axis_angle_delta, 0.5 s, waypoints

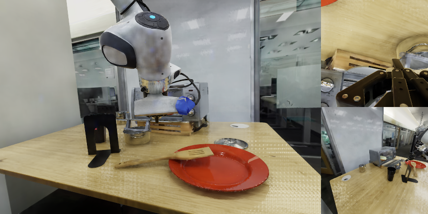R 577 -198 123, 56 33 -76, -50 87 1, 0. Camera 79 -474 246, 88 46 -13, 45 -89 -7

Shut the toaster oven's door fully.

position: 4.4 -0.1 -4.4; rotation: 0.29 -0.94 -0.17 3.8; gripper: 0.0
